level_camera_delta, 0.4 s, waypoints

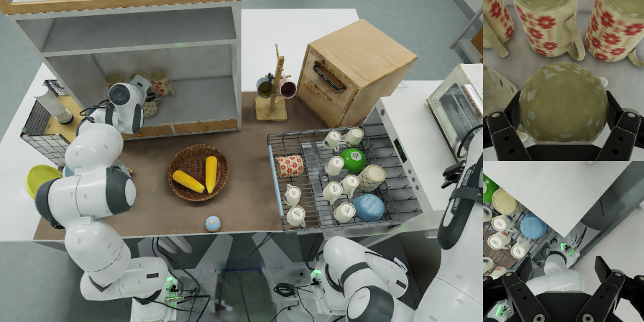R 591 659 254, 0 100 -1, 72 -1 -70, 88. L -452 908 829, -14 77 63, 98 0 21, 80. Camera 1090, 0 87 49, 100 0 0

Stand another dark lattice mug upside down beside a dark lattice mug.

R500500500500500500501 L500500499499500500508
